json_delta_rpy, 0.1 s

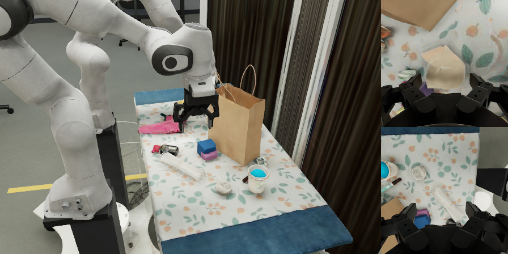R 371 -238 260, 0 0 -100, -100 -6 0, 85. L 539 167 67, 17 -9 -98, -96 22 -19, 85. Camera 200 -1069 818, 15 82 -55, 98 -18 0

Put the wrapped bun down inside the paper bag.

{"left": {"position": {"x": 0.5, "y": -0.2, "z": -2.8}}}
